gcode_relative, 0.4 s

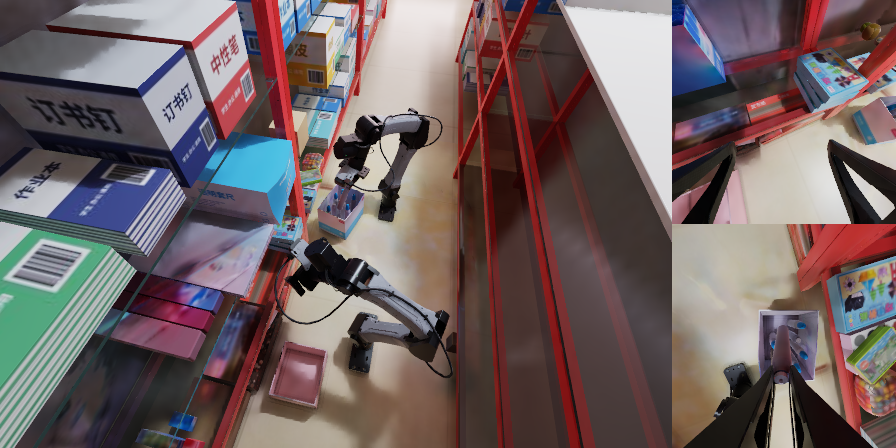R 164 -156 263, 20 20 -96, 95 -27 15, 18. L 234 239 296, 73 -28 -62, -35 -94 0, 98. Camera 20 654 1130, 14 -58 -80, -97 -23 0

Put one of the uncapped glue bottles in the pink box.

T1 G91 G1 X-17.4 Y37.7 Z7.1 A7.5 B7.1 C3.9 S12.6
T2 G91 G1 X-31.5 Y-39.6 Z-3.3 A0.6 B2.2 C-7.0 S98.2
